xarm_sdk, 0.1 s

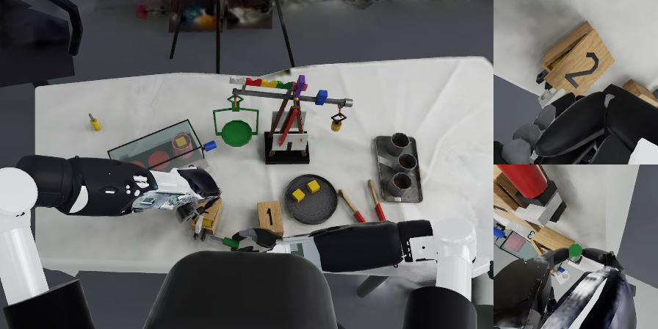R 282 34 29, 48 66 -58, -85 21 -48, 14, tips 20 5 147, 12 46 144, 0 30 93, -13 21 91, -33 33 93. L 338 93 81, -13 -23 -97, 65 -76 9, 0, tips 17 25 143, 28 51 134, 28 31 78, 40 30 74, 52 32 72. Camera 2 2 895, 48 1 -88, 1 -100 0
right.set_servo_cartesian([281.8, 33.8, 28.9, -140.5, 41.5, -75.3])
right.set_gripper_position(123)
right.move_thumb(20.1, 4.8, 147.2)
right.move_index(12.3, 45.6, 144.1)
right.move_middle(-0.2, 29.9, 92.9)
right.move_ring(-13.2, 20.6, 91.1)
right.move_little(-33.4, 32.8, 92.6)
left.set_servo_cartesian([338.2, 93.4, 81.4, 174.4, 14.0, 39.3])
left.set_gripper_position(0)
left.move_thumb(16.8, 24.9, 143.4)
left.move_index(28.0, 50.6, 133.8)
left.move_middle(28.1, 31.4, 78.4)
left.move_ring(39.7, 30.2, 74.2)
left.move_little(51.6, 31.5, 72.3)

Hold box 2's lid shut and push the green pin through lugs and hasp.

right.set_servo_cartesian([281.8, 34.5, 26.1, -140.8, 41.2, -74.5])
right.set_gripper_position(0)
right.move_thumb(20.1, 4.5, 147.3)
right.move_index(12.3, 45.7, 144.1)
left.set_servo_cartesian([338.4, 93.7, 77.0, 174.4, 13.9, 39.3])
left.move_thumb(16.7, 24.5, 143.6)
left.move_index(28.0, 50.4, 133.7)
left.move_middle(28.1, 31.4, 78.3)
